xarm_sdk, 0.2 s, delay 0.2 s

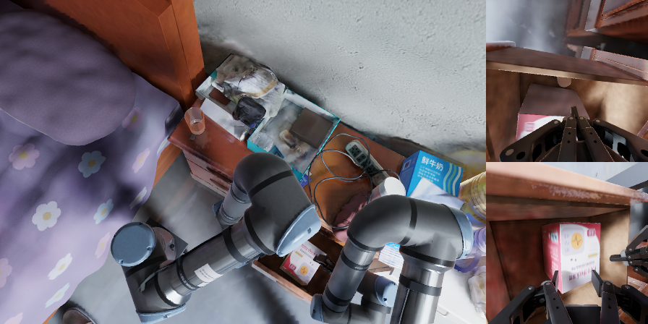R 299 -201 -204, 4 54 -84, 7 84 54, 59. L 305 -62 -215, 24 -26 -94, 96 22 18, 0. Camera 65 1 1072, 31 20 -93, 54 -84 0
right.set_servo_cartesian([298.6, -200.5, -204.1, 147.4, -0.4, 175.2])
right.set_gripper_position(569)
left.set_servo_cartesian([304.7, -62.2, -215.2, 169.1, 17.5, 99.8])
left.set_gripper_position(3)

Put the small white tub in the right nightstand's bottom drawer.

right.set_servo_cartesian([298.1, -201.4, -201.4, 147.4, -0.5, 175.2])
right.set_gripper_position(567)
left.set_servo_cartesian([304.2, -61.9, -210.2, 169.1, 17.5, 99.8])
left.set_gripper_position(0)
